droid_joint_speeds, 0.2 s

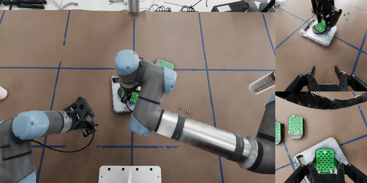R joints 28 -38 78 -90 108 181, 439 5 49, 0 -1 -100, -94 35 0, 65. L joints -18 -102 -109 -124 -92 -24, 319 175 55, 21 -31 -93, -82 -57 0, 71. Camera 192 -21 786, 33 -1 -94, 0 -100 1

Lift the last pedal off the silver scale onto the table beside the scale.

[0.02, -0.01, 0.12, -0.12, 0.01, -0.01, 0.43, 0.00, 0.00, 0.00, 0.00, 0.00, 0.00, 0.19]
